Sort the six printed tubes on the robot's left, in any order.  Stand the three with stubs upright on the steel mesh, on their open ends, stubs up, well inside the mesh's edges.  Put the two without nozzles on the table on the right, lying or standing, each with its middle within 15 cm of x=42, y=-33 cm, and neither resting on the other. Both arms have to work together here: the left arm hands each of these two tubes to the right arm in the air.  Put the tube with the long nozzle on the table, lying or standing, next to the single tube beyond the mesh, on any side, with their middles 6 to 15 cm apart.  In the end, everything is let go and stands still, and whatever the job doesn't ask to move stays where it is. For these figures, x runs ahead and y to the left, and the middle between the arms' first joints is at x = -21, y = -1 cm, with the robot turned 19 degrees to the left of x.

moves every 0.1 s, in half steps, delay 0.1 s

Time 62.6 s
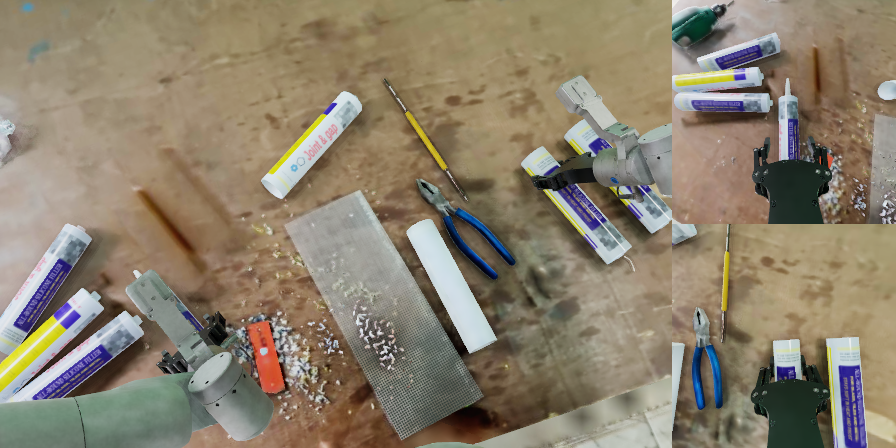C569 R585758377467588535583509556045e630686279 L443745304461582542573500568070e404654254

R500500500498500500526 L503532503
R500498500500500500519 L502546499
R500498500500500500505 L500552498
R504474501 L500544498e502536509
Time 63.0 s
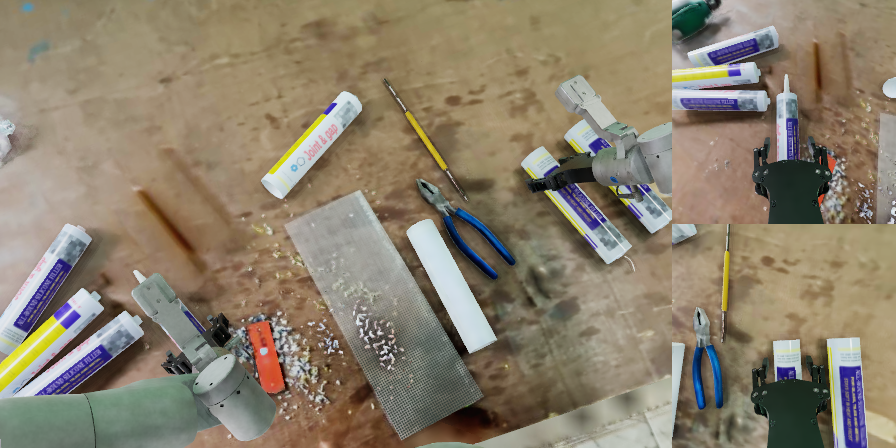C569 R585758377467588534583509556069e630686279 L443751305461582542573499568070e405657256

R505450503 L501536496e501532504
R508412508 L501526496500500500490
R510390509 L499520498500500500490
R510402511 L500512498500500500481
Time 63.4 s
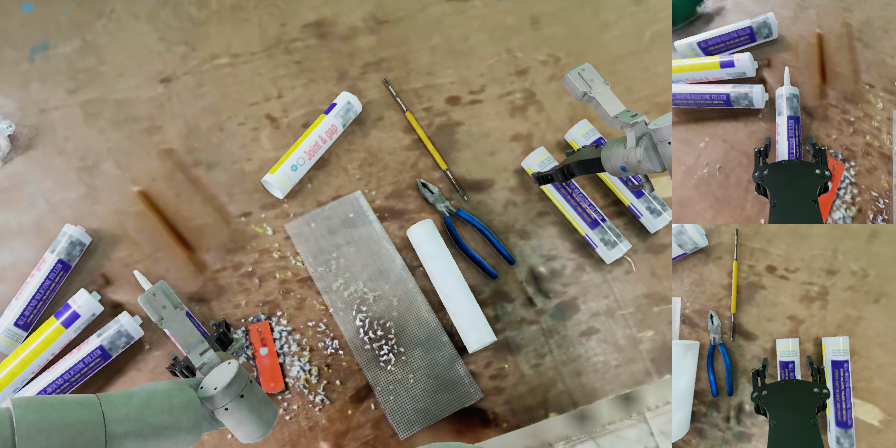C569 R586748377467589533582510556070e631683279 L443757305461582542573500568065e406662257

R508428510 L500504500500500500481
R503464505 L502502500500500500481
R501486502 L500502500500500500481
R502496499 L500500500500500500481
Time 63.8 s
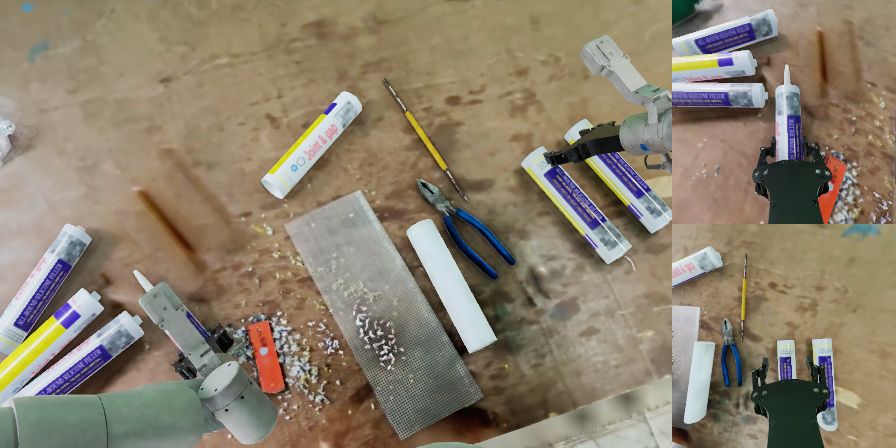C569 R587736378467588534582509556070e632679279 L443758305461582543574499568046e406662257

R502498499 L500500500500500500490
L500502500498500500490
L500502500498500500490
hold
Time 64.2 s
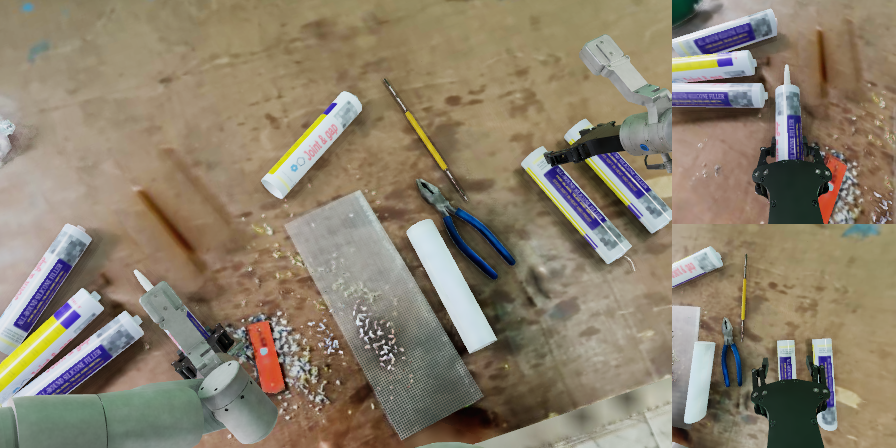C569 R587736378467588534582509556070e632679279 L443758305462582542574500567046e406662257

hold
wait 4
L500478500
L500456500
L505420522
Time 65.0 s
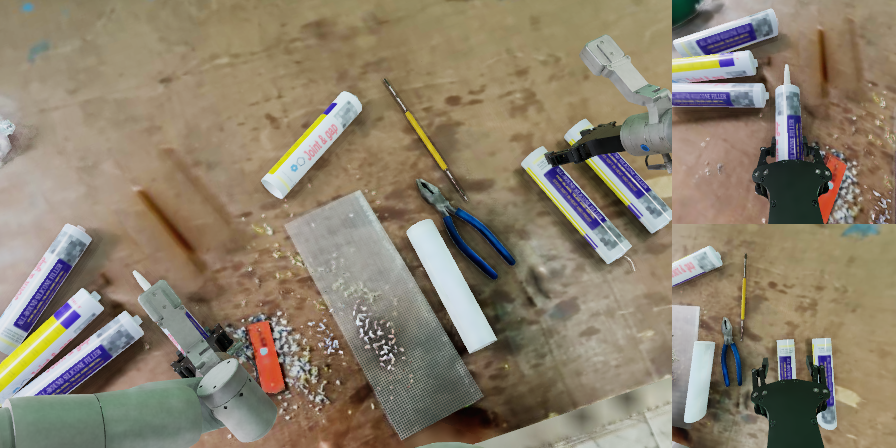C569 R587736378467588534583509556070e632679279 L443756304461583541574500568046e405661256

L507396539502504500490
L515404582506524499490
L520426612506540499490
L518454628504544501490
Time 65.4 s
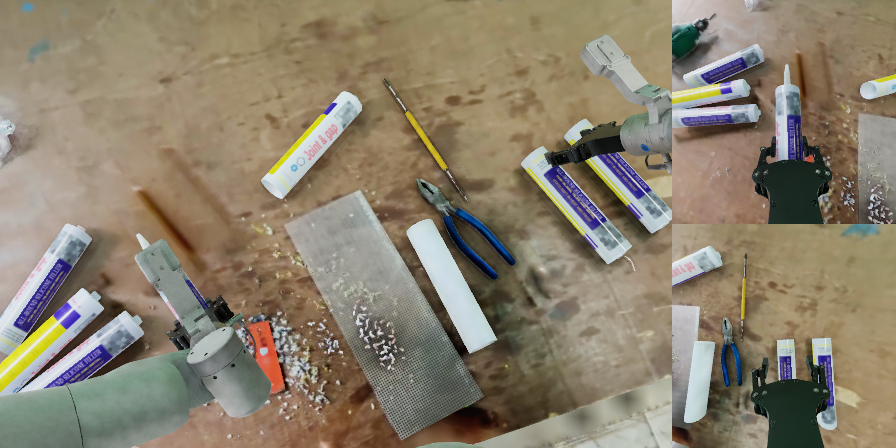C569 R587736378467588534583509556070e632679279 L446740315467583546582500558046e404653253

L519468632502546500490e502512509
L519482630502546500490e506530518
L520494628502544499490
L520500628500544500490
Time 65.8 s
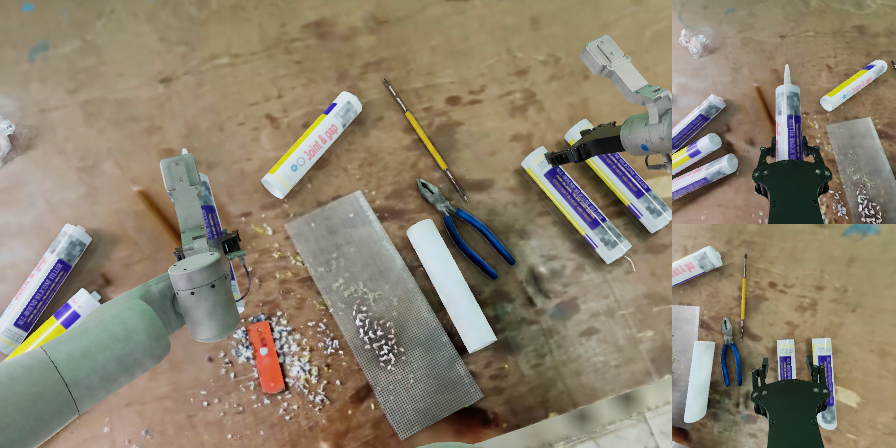C569 R587736378467588534583509556070e632679279 L451735341485582555596500527045e405655255

L519498630501544502490e533528549
L519500630501544502490e540536555
L523512625499544498490
L520520612500540500490
